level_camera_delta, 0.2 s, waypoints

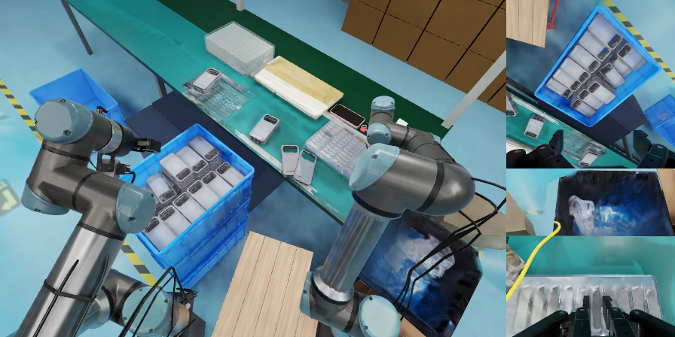R 553 973 656, 24 94 -24, -71 0 -71, 20. L -293 618 465, 4 88 48, -100 1 6, 88. Camera 1039, 2 84 55, 100 -3 0

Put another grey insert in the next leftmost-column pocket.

R500505500500500500501 L500500500
